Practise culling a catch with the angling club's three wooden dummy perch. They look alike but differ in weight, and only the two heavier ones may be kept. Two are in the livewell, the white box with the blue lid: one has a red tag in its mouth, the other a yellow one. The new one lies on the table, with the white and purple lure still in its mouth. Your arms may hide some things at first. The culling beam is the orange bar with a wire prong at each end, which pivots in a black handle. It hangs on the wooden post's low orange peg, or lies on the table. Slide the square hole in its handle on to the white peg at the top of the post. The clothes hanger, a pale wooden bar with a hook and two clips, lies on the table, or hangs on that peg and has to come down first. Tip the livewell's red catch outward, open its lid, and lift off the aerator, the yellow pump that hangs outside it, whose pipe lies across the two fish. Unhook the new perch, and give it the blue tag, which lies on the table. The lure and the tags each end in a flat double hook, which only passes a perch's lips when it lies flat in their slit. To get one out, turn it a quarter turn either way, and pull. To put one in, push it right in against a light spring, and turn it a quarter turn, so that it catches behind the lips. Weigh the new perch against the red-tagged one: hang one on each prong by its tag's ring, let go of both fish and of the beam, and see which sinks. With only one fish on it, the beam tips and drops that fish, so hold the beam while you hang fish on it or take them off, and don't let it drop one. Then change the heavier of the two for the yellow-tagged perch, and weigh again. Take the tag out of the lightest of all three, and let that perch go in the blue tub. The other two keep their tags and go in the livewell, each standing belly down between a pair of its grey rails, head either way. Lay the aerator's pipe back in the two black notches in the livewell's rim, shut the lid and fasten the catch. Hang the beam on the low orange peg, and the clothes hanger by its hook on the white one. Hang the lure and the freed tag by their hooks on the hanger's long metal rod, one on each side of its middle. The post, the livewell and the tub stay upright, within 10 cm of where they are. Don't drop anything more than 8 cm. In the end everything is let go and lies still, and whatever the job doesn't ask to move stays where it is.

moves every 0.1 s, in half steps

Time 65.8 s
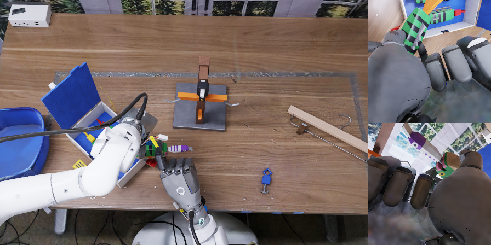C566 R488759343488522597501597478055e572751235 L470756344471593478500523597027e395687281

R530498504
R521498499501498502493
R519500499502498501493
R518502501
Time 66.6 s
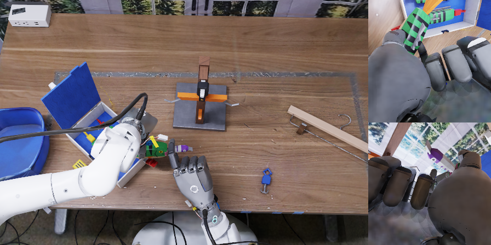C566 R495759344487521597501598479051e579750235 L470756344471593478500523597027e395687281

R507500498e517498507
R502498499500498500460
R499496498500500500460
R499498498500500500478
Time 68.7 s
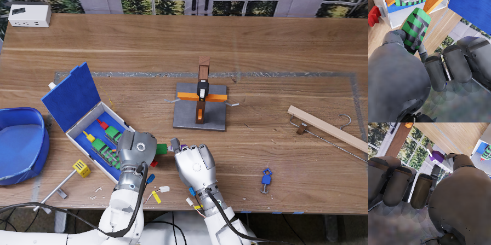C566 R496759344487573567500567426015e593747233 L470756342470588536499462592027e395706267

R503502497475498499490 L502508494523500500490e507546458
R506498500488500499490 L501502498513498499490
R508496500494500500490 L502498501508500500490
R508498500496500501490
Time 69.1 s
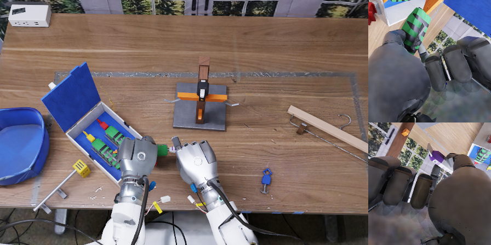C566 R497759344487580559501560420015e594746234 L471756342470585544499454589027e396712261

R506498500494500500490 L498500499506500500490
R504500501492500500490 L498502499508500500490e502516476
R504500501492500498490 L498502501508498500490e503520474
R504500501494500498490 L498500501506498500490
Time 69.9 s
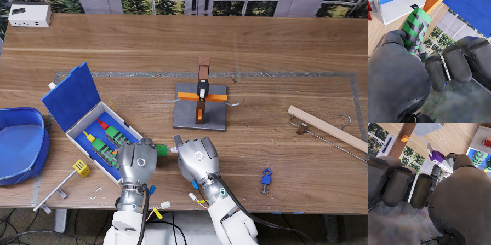C566 R498759344488585551501551414015e594746236 L470757342470580552498445584027e397716257

R498496501494500500490 L500500500508500500490e505518468
R498498499493500502490 L500500500508500500490
hold
R500496500
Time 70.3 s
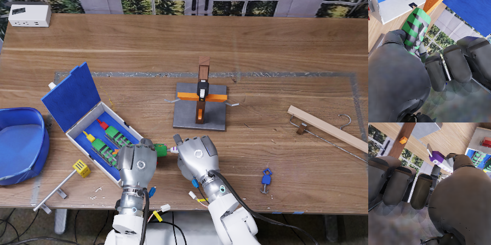C566 R498759344488587548501548412015e594747237 L470757341470578555498442582027e398719253

L502496501
hold
hold
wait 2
R512500501511500499490
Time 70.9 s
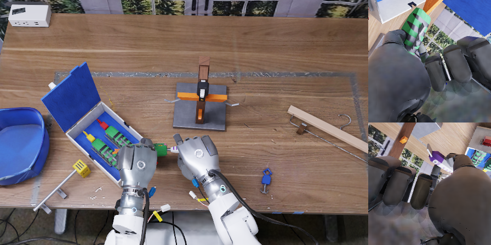C566 R498759344487586549501549413015e595746237 L470756342470577556498441581027e398719253

R527500501523500500490
R548506501515500498490 L501506498
R560512500 L499506498
R565516512493500496490
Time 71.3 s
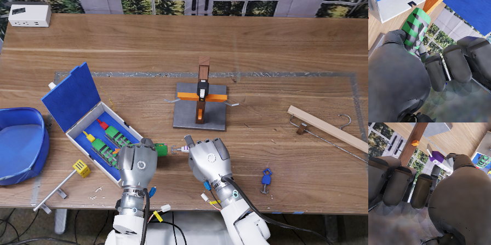C566 R506760344487583554502555416015e603742234 L471756342470577556499441581027e398719253

R566526516485498494490
R569528521481498493490
R568524525483498493490
R569524527484498491490
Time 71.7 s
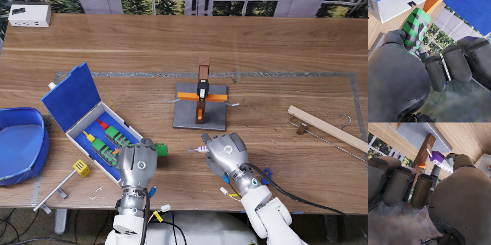C566 R519767347489590541506542409015e613736237 L471757341470577556499441581027e398719253

R569526527484498491490
R569526527483498493490
R573530528482498491490
R573530528482498491490
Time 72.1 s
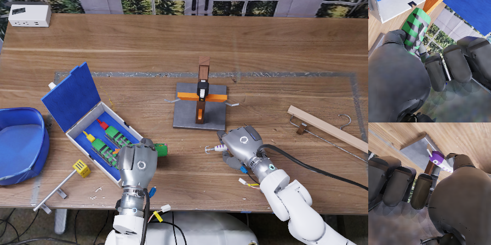C566 R531773350492596527510528405015e621728242 L471757341470578556499441581027e398719253

R573528530482500491490
R575530531482500491490
R573528530482498491490
R575528529481498493490
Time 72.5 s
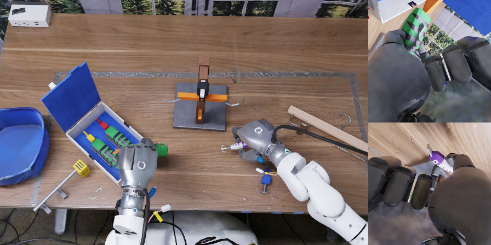C566 R543779354496599513514513402015e626722247 L471757341470578556499441581027e398719253

R575530531483500493490
R573530530484500491490
R546518521489500493490
R533522517493500496490
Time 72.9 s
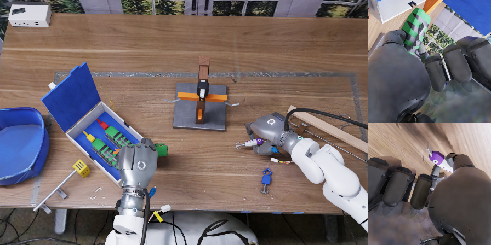C566 R554784358500600503515503401015e627719252 L471757341470578556499441581027e398719253

R526534509492498498490
R531540508493500496490
R525530509495502496490
R513518506
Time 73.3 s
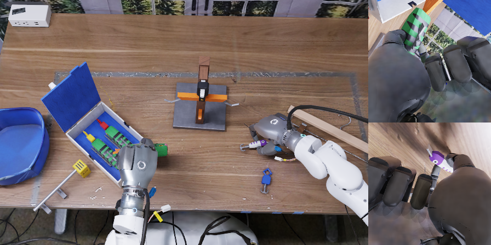C566 R558790359502600498515498401015e627719254 L471757341470578556499441581027e398719253

R507516504
R504518501
R504520501
R504520501
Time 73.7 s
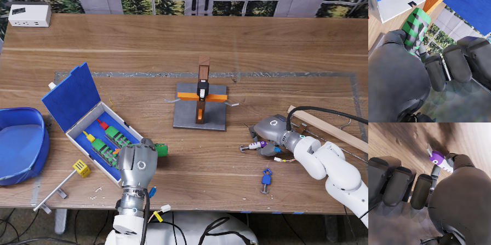C566 R558793359502600498515498401015e626720254 L471757341470578556499441581027e398719253

R504520501
R504518501
R504516501
R503510503
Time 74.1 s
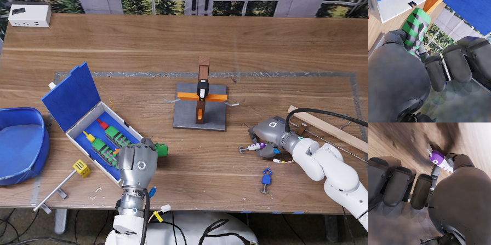C566 R558796359502600498515498401015e625721254 L471757341470578556499441581027e398719253

R505506504
R505502504
R506502502
R504502501
R504502501
R504502501
R504502501
R504502501
R504502501
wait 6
R500500500500500500526
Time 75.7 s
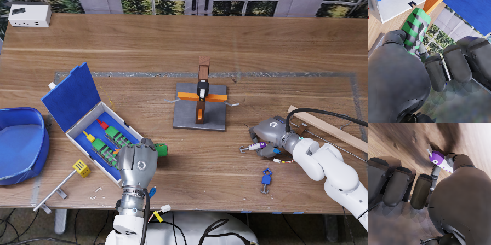C566 R559796360502600498515498401016e625721255 L471757341470578556499441581027e398719253

R500500500500500500526
R500500500500500500519
hold
hold
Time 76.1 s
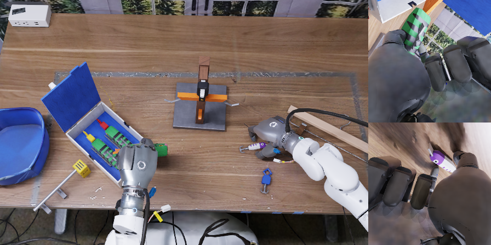C566 R559796360502600498515498401035e625721255 L471757341470578556499441581027e398719253

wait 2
R501468498500498500500
R499436498
R493438496509482498500
R487462486516468494500
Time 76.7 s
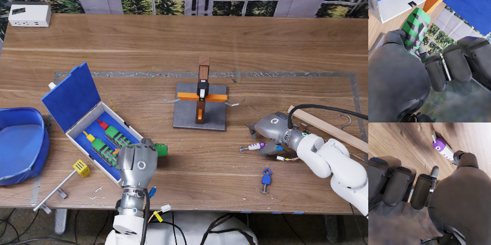C566 R558787358503600502523501403035e628716255 L471757341470578556499441581027e398719253

R491488481517464492500
R489496480515464492500
R491502481515466492500
R492498483515466492500
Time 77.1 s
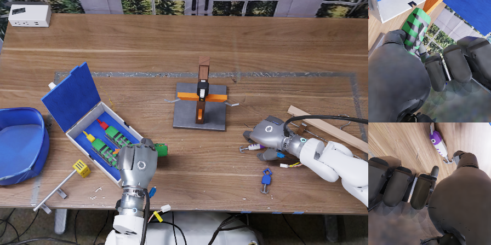C566 R556786354507599515548510413035e631712255 L471757341470578556499441581027e398719253

R493498479514464494500
R493496479514464494500
R498496479510464492505
R498494477508462492505
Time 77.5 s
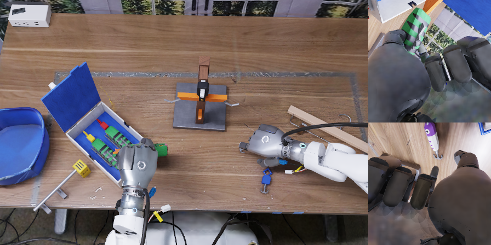C566 R554786349506597525570514430038e632709257 L471757341470578556499441581027e398719253

R505490474506462493500
R508486469502462494500e497494520
R518482464493464494500e495494526
R523476463488466497500
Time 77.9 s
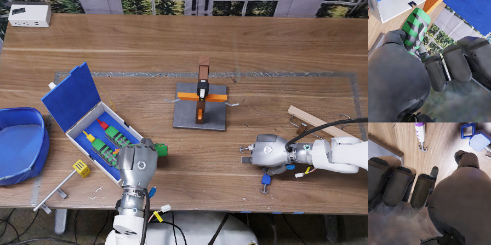C566 R556784340503597524587509451039e632707262 L471757341470578556499441581027e398719253

R527474468485472496500
R524478471485478496500
R517480478486482498500
R509486490494490500500
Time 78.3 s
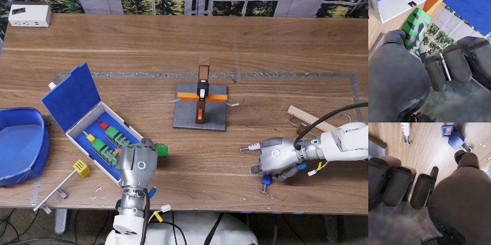C566 R561780333502599514593503465039e630705269 L471757341470578556499441581027e398719253

R505504497496494499500e500484516
R506516493496494499500e500486516
R508518494496494499500
R505514495496496499500
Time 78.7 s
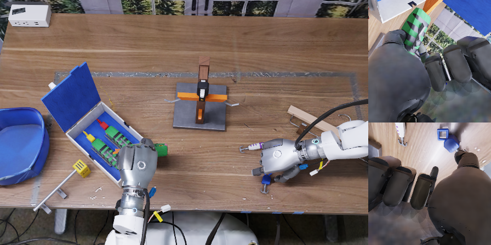C566 R563783332502599511595501468039e630703271 L471757341470578556499441581027e398719253

R502512494496496499500
R502512494e498488514
R502512494496496501500e500484515
R506512493496494499500
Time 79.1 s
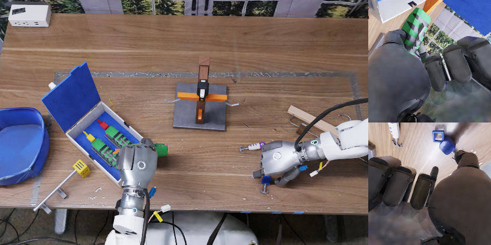C566 R563786331502600509595500470039e629702273 L471757341470578556499441581027e398719253

R502506499
hold
hold
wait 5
R501516504498498501500
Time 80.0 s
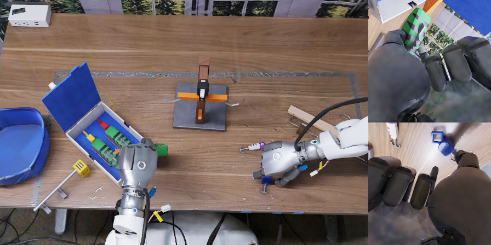C566 R563787331502600508596500472039e628702275 L471757341470578555499441581027e398719253

R502528509496496501500
R502530509496496501500
R502520509496498501500e489492526
R503518505e495486519
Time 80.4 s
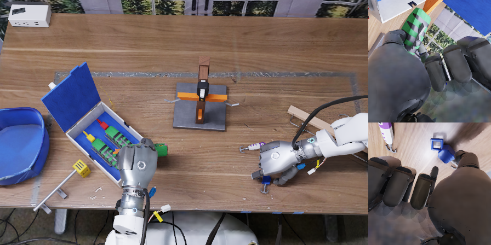C566 R563792332501600505597501474039e625704279 L471757341470578555499441581027e398719253

R503516503
R504516501
R501516502
R499514502
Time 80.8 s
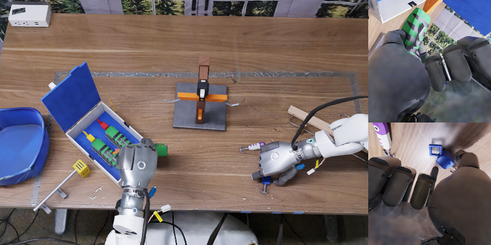C566 R564795333501600505597500474039e625704281 L471757341470578555499441581027e398719253

R499512502e502486509
R500508500e502484509
R504504499500500500460
R502500501500500500460
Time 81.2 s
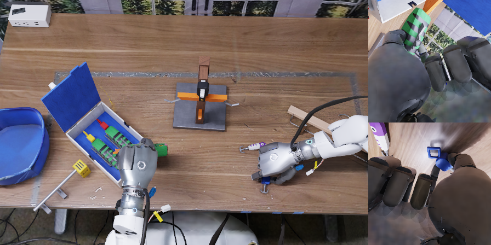C566 R564796333501600505597500474021e625702282 L471757341470578555499441581027e398719253

R502500501500500500482
R502500501500500500482
R502500501500500500482
hold
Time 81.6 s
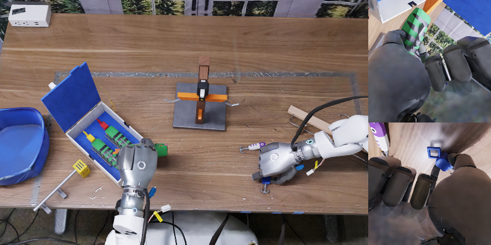C566 R564796333501600505597500474021e625702282 L471757341470578555499441581027e398719253

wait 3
R498462499
R496422499
R466404497502508494490
R441412490501516488490
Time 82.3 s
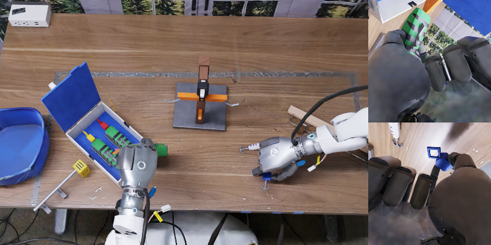C566 R560783332505600504595497470021e628697279 L471757341470578555499441581027e398719253

R417422471500520485490e528460474
R409430463498520483490e522464479
R405436453497518482490
R404436457497520482490
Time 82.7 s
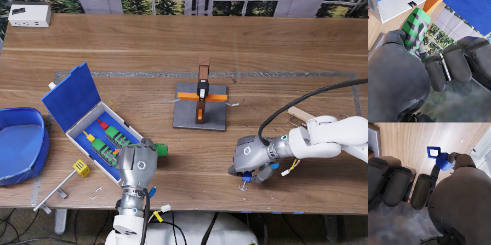C566 R543769327518598501587485454021e631692277 L471757341470578555499441581027e398719253

R405434460498520485490
R403432459498520485490
R408436473505524491490
R411440486511528499490
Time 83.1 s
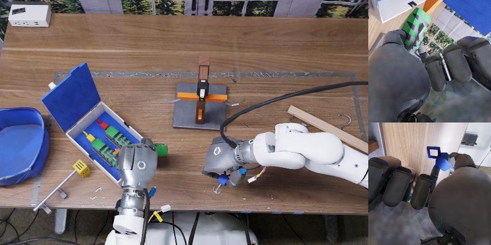C566 R525757322526596497575478438021e628693282 L471757341470578555499441581027e398719253

R431454502517528507490e482530512
R446464508522526512490e487534501
R463478515521526514490
R465484515521524516490
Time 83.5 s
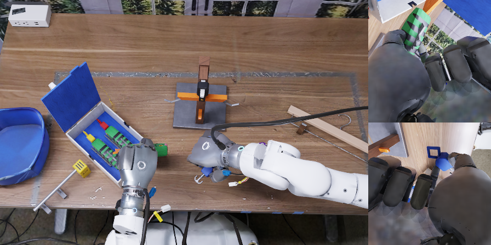C566 R515750327519598508561495421021e626698282 L471757341470578555499441581027e398719253

R472488519522524517490
R475494516520522518490
R477498516520522518490
R480500519522522518490
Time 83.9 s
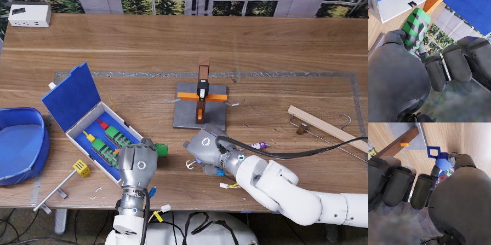C566 R511747334510597524546517413021e624707279 L471757341470578555499441581027e398719253

R480502519520520518490
R482504520520520518490
R483504524522522518490
R483508522519522520490
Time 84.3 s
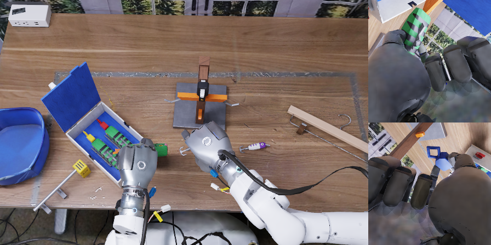C566 R507745341502591540528538412021e619718275 L471757341470578555499441581027e398719253

R485510519516520517490
R487510517515518514490
R490508514511514511490
R495510505505508505490
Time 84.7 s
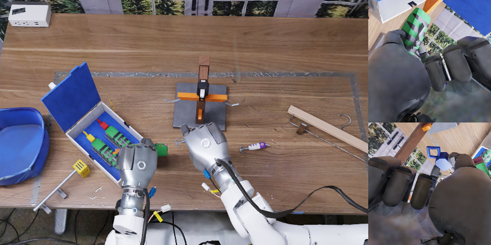C566 R505745345498587550514550414021e612727272 L471757341470578555499441581027e398719253

R496506505505508504490
R495502509507508506490
R495506509506508508490
R495504511509510506490
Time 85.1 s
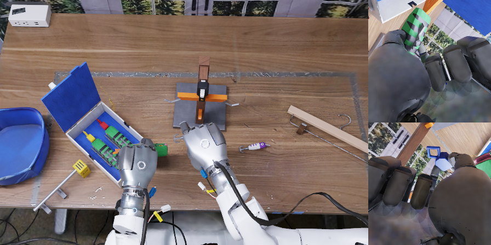C566 R504744347498583555507555417021e608731270 L471757341470578555499441581027e398719253

R495504511509510506490
R496506507505506505490
R499506502
hold
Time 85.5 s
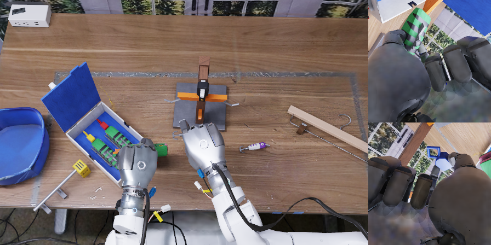C566 R503745349498581558503558419021e605734269 L471757341470578555499441581027e398719253

hold
hold
R501522490500502500490
R499544481502504499490
R497562474501506496490
